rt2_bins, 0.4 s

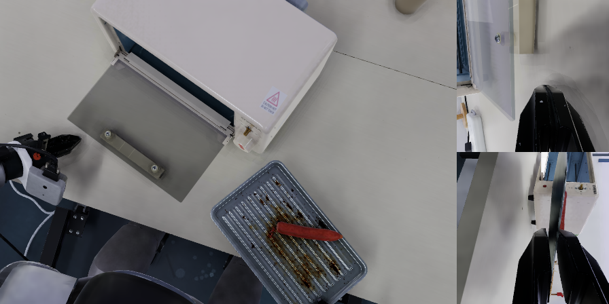R 98 -204 75, 63 76 -15, 8 13 99, 7. L 204 253 19, 65 -46 -60, -60 17 -78, 0. Camera 127 -47 822, 18 7 -98, 35 -94 0

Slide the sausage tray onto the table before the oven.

0 178 104 123 128 128 108 255 128 128 128 128 128 128 255
